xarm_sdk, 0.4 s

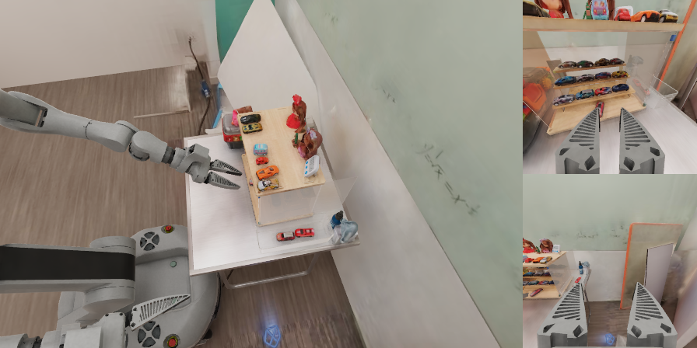R 338 -274 313, 93 -4 -37, -3 -100 1, 119. L 503 189 95, 82 -24 -52, -28 -96 0, 47. Camera 482 -331 963, 11 52 -85, 98 -21 0
right.set_servo_cartesian([337.6, -274.0, 312.9, 178.1, -68.3, -0.1])
right.set_gripper_position(844)
left.set_servo_cartesian([502.7, 189.4, 94.8, 179.5, -58.5, -15.7])
left.set_gripper_position(333)

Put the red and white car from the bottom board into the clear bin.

right.set_gripper_position(843)
left.set_servo_cartesian([513.2, 224.9, 81.7, 180.1, -59.1, -19.6])
left.set_gripper_position(343)
